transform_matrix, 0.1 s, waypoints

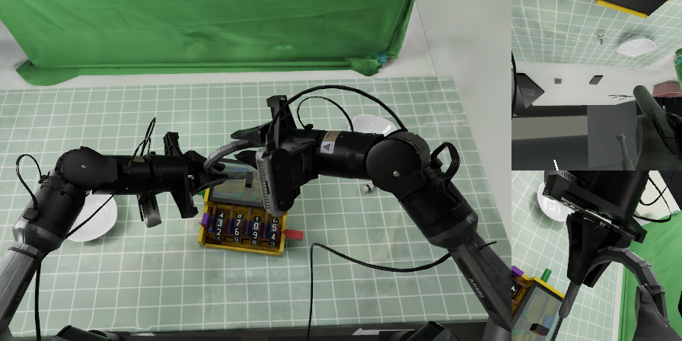R 270 16 383, 35 80 -48, 64 17 75, 27. L 270 64 284, 26 -77 -58, 96 29 4, 14. Camera -1 -1 860, 44 0 -90, 0 -100 0
right matrix: -0.685 0.641 0.347 0.270 0.569 0.173 0.804 0.016 0.455 0.748 -0.483 0.383; gripper: 0.027
left matrix: -0.134 0.956 0.262 0.270 0.562 0.291 -0.774 0.064 -0.816 0.044 -0.576 0.284; gripper: 0.014

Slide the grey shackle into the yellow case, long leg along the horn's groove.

right matrix: -0.683 0.640 0.351 0.273 0.579 0.183 0.794 0.016 0.445 0.746 -0.496 0.378; gripper: 0.000
left matrix: -0.134 0.957 0.257 0.270 0.562 0.288 -0.776 0.064 -0.816 0.040 -0.576 0.284; gripper: 0.000
